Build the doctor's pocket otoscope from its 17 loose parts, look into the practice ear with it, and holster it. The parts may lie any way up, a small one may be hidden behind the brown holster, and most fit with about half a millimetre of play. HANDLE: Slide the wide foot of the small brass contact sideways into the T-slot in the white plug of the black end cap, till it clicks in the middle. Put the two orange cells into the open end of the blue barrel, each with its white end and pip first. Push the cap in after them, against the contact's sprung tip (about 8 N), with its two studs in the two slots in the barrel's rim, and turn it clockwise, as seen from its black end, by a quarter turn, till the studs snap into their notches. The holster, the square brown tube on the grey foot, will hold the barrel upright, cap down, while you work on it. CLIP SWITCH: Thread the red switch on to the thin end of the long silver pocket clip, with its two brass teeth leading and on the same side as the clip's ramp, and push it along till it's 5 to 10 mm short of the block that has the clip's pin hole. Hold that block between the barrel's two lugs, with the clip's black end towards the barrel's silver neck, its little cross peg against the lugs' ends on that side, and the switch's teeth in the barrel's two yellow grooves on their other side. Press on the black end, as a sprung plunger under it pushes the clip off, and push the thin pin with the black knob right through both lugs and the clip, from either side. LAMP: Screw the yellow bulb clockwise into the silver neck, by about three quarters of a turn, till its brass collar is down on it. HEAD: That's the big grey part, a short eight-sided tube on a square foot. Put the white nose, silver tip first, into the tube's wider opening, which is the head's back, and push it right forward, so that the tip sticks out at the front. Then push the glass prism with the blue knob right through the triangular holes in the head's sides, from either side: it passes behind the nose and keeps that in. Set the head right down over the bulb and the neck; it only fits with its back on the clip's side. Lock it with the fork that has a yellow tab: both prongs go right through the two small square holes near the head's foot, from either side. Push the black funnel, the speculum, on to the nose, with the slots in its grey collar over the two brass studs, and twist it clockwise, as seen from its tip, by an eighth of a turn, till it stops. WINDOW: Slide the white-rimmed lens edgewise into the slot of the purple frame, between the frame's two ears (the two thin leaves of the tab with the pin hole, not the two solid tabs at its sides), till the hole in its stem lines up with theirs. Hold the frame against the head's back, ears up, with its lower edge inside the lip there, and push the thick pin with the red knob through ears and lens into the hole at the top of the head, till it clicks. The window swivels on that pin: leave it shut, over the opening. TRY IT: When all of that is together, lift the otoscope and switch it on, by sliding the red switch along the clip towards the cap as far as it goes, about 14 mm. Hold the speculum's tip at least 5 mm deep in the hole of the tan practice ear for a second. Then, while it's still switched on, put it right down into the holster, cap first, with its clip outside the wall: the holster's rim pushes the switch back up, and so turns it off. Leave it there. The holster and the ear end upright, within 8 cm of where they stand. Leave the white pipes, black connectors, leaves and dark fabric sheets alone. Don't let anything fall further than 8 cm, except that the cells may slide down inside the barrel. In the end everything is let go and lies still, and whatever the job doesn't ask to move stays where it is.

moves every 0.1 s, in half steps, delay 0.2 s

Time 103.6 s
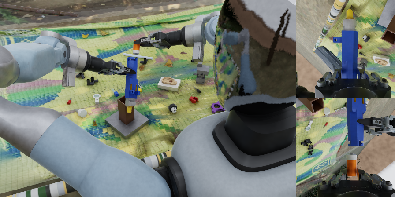C542 R485632474408530527460430440023e638616422 L486648453576552539435552555036e422573342

R485494487503496505490 L502494501
R486494490503496503490 L502494501501500498490
R492496493 L502496501
R497496497
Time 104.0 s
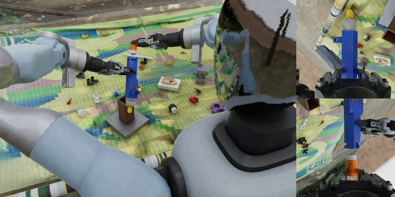C542 R483631472407526525464431437023e638617422 L486648453576551540436553555036e422573342

hold
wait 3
R500500494
R501504490504500501490
R502504492
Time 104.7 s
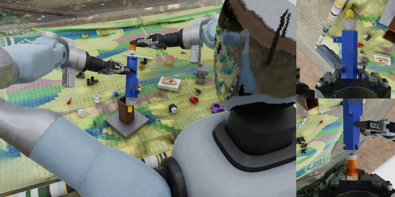C542 R482631471406525525465431436023e637617422 L486648453577550540436553555036e422573342

R502506494
hold
hold
hold
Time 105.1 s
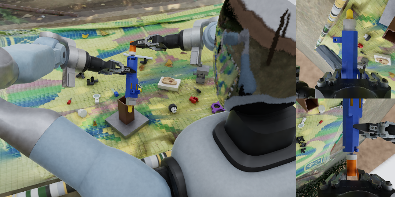C542 R482632470406525525465432435023e638618422 L486648453577550540436553555036e422573341

hold
R500502500501500498490
R499504498501500496490
hold
R499498498
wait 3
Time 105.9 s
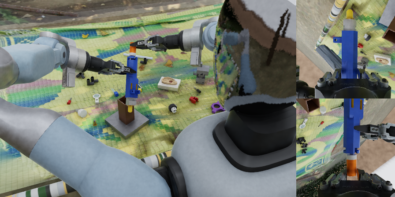C542 R482632470407526525464433435023e638617422 L486648453577550540436553555036e422573341

R498498499
R499500498
hold
R501502498
R501502498
R501504498
R501504498
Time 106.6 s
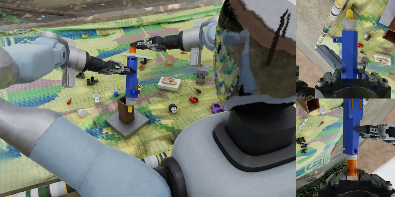C542 R482632469407526525464433435023e638617422 L486648453577550540436553555036e422573341

R501506498
R501508496
R500510494
R501514490
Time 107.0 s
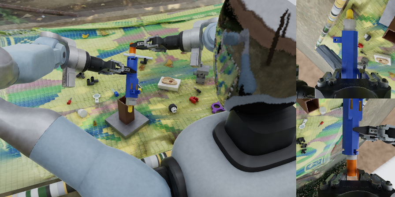C542 R482632469407526525464433435023e638617422 L486648453577550540436553555036e422573341

R500514487
R498516485
R498514487
R497510489
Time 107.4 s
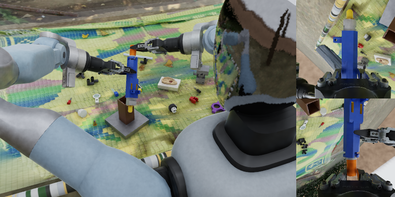C542 R483634467407526526464433435023e639618422 L486648453577550540436554555036e422573341

R498510487
R498512485
R498514485
R499508491
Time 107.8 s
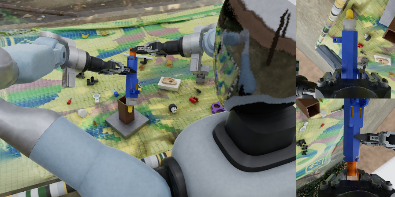C542 R482636466407526526463433435023e639619421 L486648453577550540436554555036e422573341

R498506493
R498506493
R498506493
R498506493
R498504493
R497504495
R499502496
R499502496
R499502496
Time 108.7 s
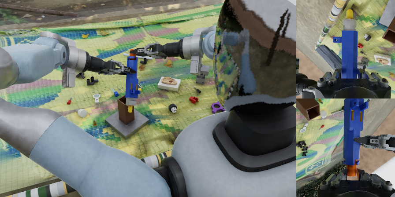C542 R482637465407526526464433435023e639619421 L486648453577550540436553555036e422573341

R499502498
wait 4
R499500498500500500514
R499500498500500500509
R498498499500500500507
R502496507
R503496509
R503496509
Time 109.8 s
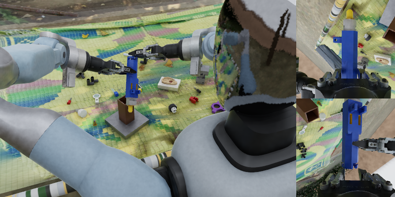C542 R482638463407526524464433435031e639619421 L486648453577550540436554555036e422573342

R503496509
R503496509
R503496509
R503496509
R502496507
R503498505
R501498502
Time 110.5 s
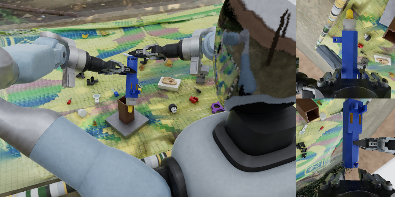C542 R482638464407526525464433435031e639619421 L486648453577550540436553555036e422573342

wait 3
R512492502 L481524494496504511490
R522488505501500498500 L464550489495510524490
R518486501 L466544494494508521490
R517486499501500498500 L466546494494508521490
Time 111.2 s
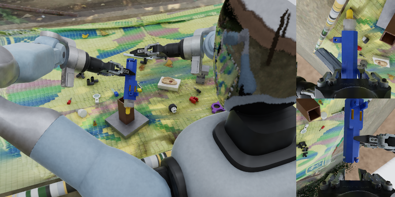C542 R484637465407527526463433435031e640619421 L484651452575555537435550557036e423573343

R521488498501500496500 L459558490494510525490
R518488501 L465548491494506519490
R518488501 L467546492494508521490
R523488501502502499500 L460556488492512527490
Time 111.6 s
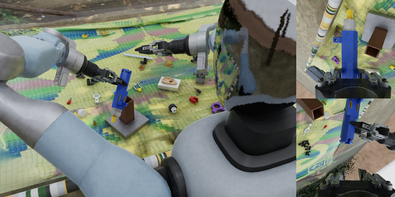C542 R488635465408528526462434435031e643617419 L477661450567568530431541560036e426571347

R519486500 L467548492494508521490
R518496495503502497500 L465548491496508520490
R524506497502502494500 L457558489494510525490
R520506496502502494500 L466548489494508521490
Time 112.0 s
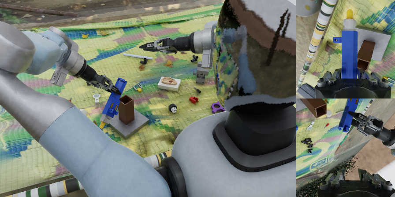C542 R492633466408529528460436435031e646616416 L470671448557579523430533563036e429570352

R520506496502504494500 L467548490494508521490
R523508494504504495500 L457556489494510527490
R520508496 L466548489494508521490
R520510496502502494500 L466546489494508521490
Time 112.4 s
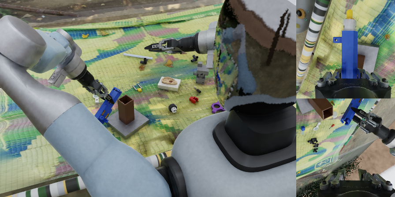C542 R497633466410532531456439435031e649615414 L463681446544588516430523567036e433569357

R525510495502504492500 L457556489494510527490
R521506494504504495500e512508489 L468550488495508522490e511510520
R521508494501504496500e512510487 L467548486494510521490e508512521
R523512494499504496500 L460556486492512525490
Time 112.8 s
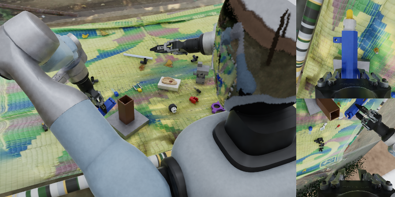C542 R502635466413534534452442435031e652615411 L455691444530595510431514571036e437569363

R520510496 L467548490494508521490
R520510496501504496500 L464550487494508521490
R522510496501504496500 L456554486494510525490
R518510495501504496500 L465552485493508523490
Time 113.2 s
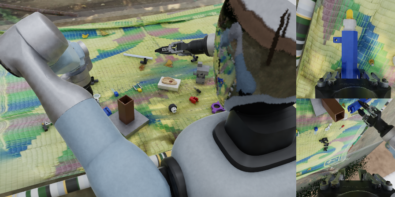C542 R507636466415536537448443436031e655616409 L449701442516599505435506576036e440572367

R516508496 L477546487495504515490
R512508495 L482542490497504510490
R509508497501502498500 L485536489496502507490
R507508496 L487530494498502508490
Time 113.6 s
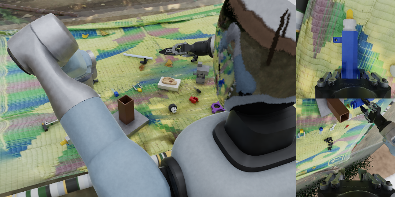C542 R510637466416537540445445437031e657615406 L443710440503600502439500579036e443574372

R506506495 L487524496498502508490
R505506497 L487520494498502506490
R504506495 L487518494
R504508495501500498500 L489516495498500506490
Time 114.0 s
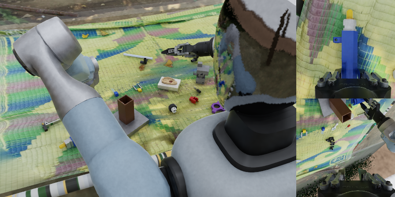C542 R512637466417538541444446437031e659615405 L441715440499600501440499580036e444577374

R503508497 L489518495
R503508497 L491518495498502506490e494514505
R503506497 L490510497
R501504496 L497504497
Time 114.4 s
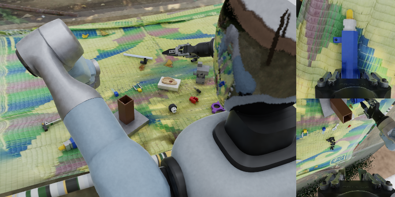C542 R513638466417538542444446437031e659615404 L441718439498600500441498580036e445578376

R499504496 L497504497
R499504498 L495504496
R499504498 L497502497
R499504496 L497502497
R499504496 L497502497
R499504498 L495502496
R499504498 L495502496
R499504496 L497502497
R499504496 L497502497
R499504498 L497502497
R499504498 L497502497
R499504498 L497502497
R499504496 L496502499
R499504496
R499504498
R499504498
R499504498
R499504498
R499504498
hold
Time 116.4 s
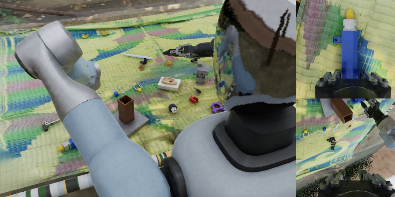C542 R513638466417538542444446437031e659615404 L439719439496600500441497581036e444580376

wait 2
L500506500
L500512500
L500514500
L502514501
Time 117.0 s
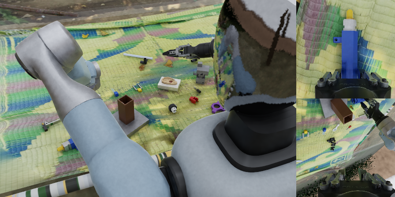C542 R513639466417538541444446437031e659615404 L439720439496600500441497581036e444580376

L502518501
L500500500
L500500500
hold
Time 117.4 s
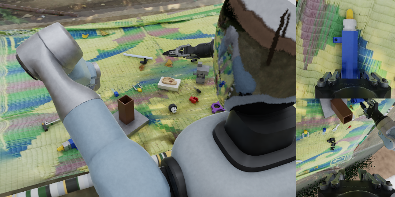C542 R513639466417538541444446437031e659615404 L439721440495600500441497581036e444581376

hold
hold
L500502500500500500516
L500502500500500500516
L500502500500500500514
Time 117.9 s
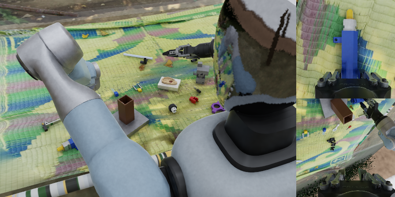C542 R513639466417538541444446437031e659615404 L439721439495600500441497581036e444581376

L501502498500500500505
hold
hold
hold
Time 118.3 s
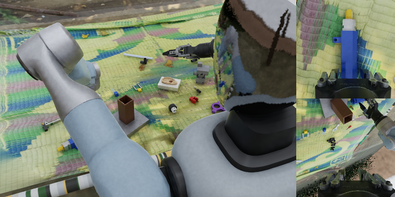C542 R513639466417538541444446437031e659615404 L438721440495600500441497581051e444581376

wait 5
R506530506493504488536
R513558512487506475536
R510540514491504481525
R513540519491504481508
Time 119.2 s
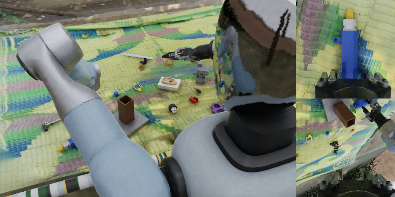C542 R514644466421545541439448440051e658615406 L439721439495600500441497581051e444581376

R517558520487506473500
R511542518491504481500
R511540518491504483500
R517558520487506475500
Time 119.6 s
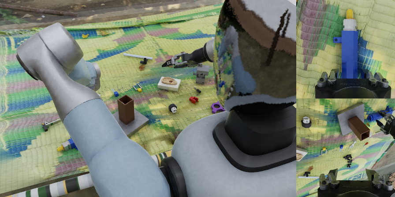C542 R516654468430560539430454445067e653614411 L439721439495600500441497581051e444581376

R510542516491504481500e469504526
R511540518491504481500e467504525
R517558520487506475500
R512546516489504480500
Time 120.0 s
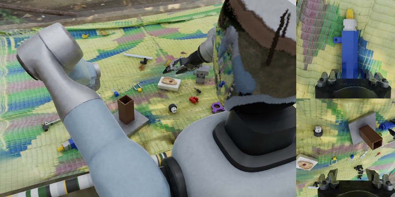C542 R519664470441573535422461450067e647614416 L439721439495600500441497581051e444581376

R513542519489504480500
R516554522487506473500
R513544519491504481500
R513542519491504481500
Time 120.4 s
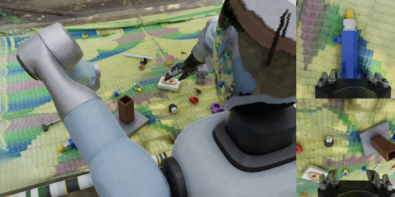C542 R522675472455585529415471455067e639614422 L439721439495600500441497581051e444581376

R519556520487506473500
R512544516491504481500
R514544521493506483500
R515556519490506478500e448492520
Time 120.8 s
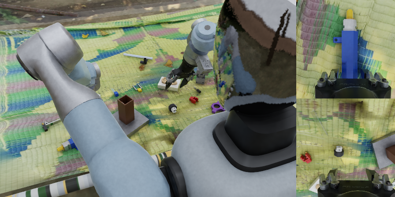C542 R524685474470593523411481459067e629613427 L439721439495600500441497581051e444581376

R512560516490504478500e444490520
R511546518495504488500
R505536516497504495500
R503534509
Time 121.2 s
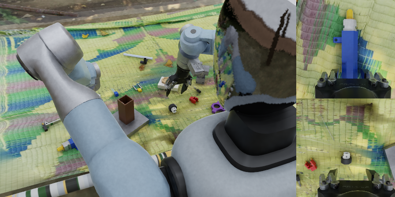C542 R526696477483597517408491462067e620613431 L439721439495600500441497581051e444581376

R503528505
R503522505499500498500e491492503
R501518504e486486504
R501510509
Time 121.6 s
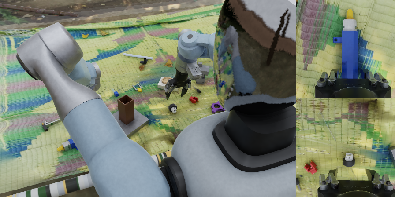C542 R526702478485598516407492463067e617614431 L439721439495600500441497581051e444581376

R501508509
R501512504501502498500
R501516502
R503508503e493490502
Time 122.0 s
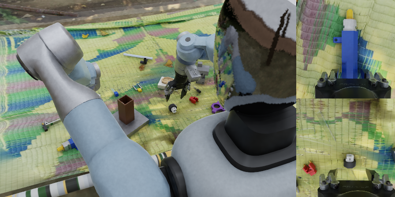C542 R526705479486598516407493463067e616613432 L439721439495600500441497581051e444581376

R503502505e496486501
R500494506
R499496504
R501496502
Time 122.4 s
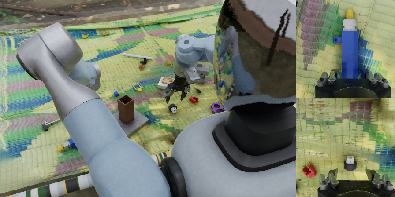C542 R526707479487598516407493463067e615613432 L439721439495600500441497581051e444581376

R501496502
R501496502
R501496502
R501496504
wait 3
R499512504501500498486
R497524503501500498486
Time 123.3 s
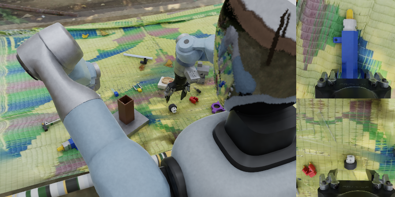C542 R526707479487598516407493463067e614612432 L439721439495600500441497581051e444581376

R498534501499500498490
R501536502
R499522502
R499520502e489490503
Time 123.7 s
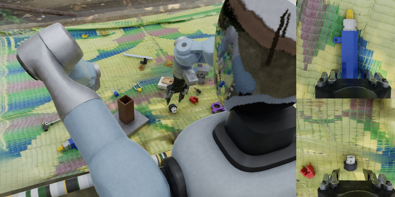C542 R526711480488598516407494463054e613614433 L439721439495600500441497581051e444581376

R497520503e484488504
R503520505
R503510505
R499512502
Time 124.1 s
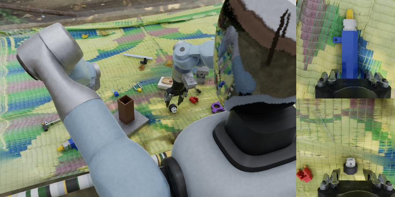C542 R525715480488598516407494463054e611613433 L439721439495600500441497581051e444581376

R498516501
R500520500e484492504
R499518502e484488504
R501508504
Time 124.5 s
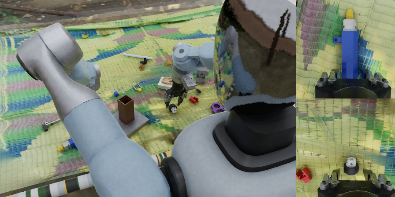C542 R525717481488598516407494463054e610614433 L439721439495600500441497581051e444581376

hold
hold
hold
hold
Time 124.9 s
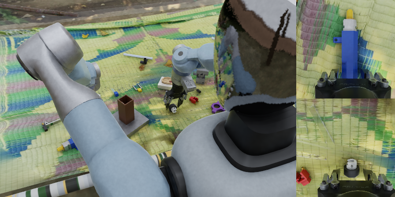C542 R525719481488598516407495464054e608613434 L439721439495600500441497581051e444581376

R500500500501500498460
R500500500501500498460
R502500501500500500460
R502500501500500500465
R502500501500500500465
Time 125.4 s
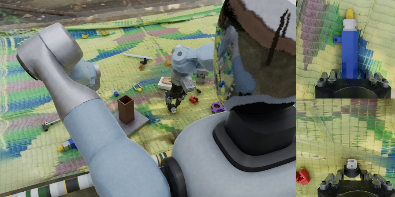C542 R525719481489598516407495463035e608612434 L439721439495600500441497581051e444581376

R502500501500500500465
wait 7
R501470502500512500490 L500496500
R505440506501522498490 L500492500
R500448508502514501490 L500492500
R500476508502520501490 L499492502
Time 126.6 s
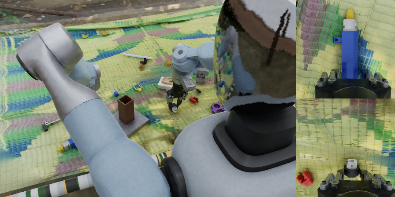C542 R526716481490598516405496469035e608612434 L439721439495600500441497581051e444581376

R511494505501532498490 L500490500
R508494509501534498490 L500488500
R507494511501536498490 L498488499
R509498511501536498490 L498490499
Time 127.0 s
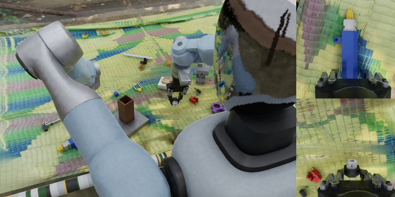C542 R527711482494598519401496487035e607609434 L439719439496600500441497581051e444580376

R510502507501536498490 L498490501
R512502508501536498490 L498488499
R508500509500536500490 L498488499
R508500509500536500490 L498488499
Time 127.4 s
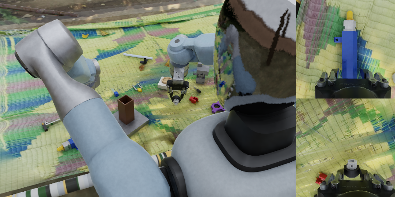C542 R529710484500598520401497511035e605609434 L439718440496600500441497581051e444579375

R510502507501536498490 L498490499
R510502507501536498490 L498490499
R508502507501536498490 L498490499
R510500509501538498490e472488502 L498488499
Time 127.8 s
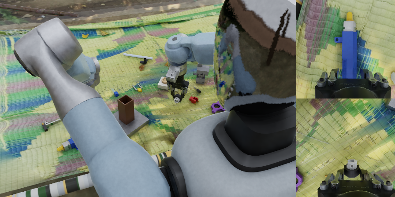C542 R531710486506598521408498540035e602610435 L439715440496600500441497581051e444577375

R508502507500538500490e472484502 L498488499
R514496517502536499490 L498488499
R512498514501536498490 L498490499
R510500509501536498490 L498490499
